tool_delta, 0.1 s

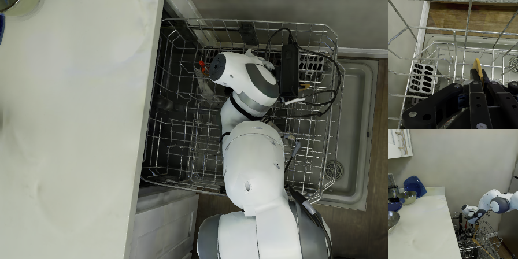R 27 1155 236, 58 81 2, -2 3 -100, 5. Camera 856, -25 96 9, 97 25 0

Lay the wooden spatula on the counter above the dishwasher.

R520499468499502500495
